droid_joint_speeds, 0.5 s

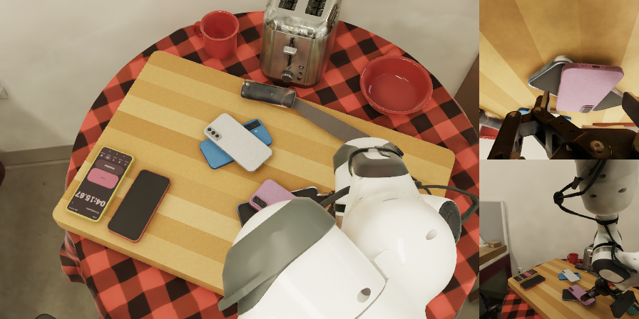R joints -40 50 23 -109 36 142 -137, 569 -59 82, 10 61 -78, -99 14 -2, 88. Camera 98 -146 1146, 43 21 -88, 44 -90 0

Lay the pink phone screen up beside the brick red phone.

[0.00, -0.01, 0.00, -0.01, -0.01, 0.01, 0.00, 0.00]
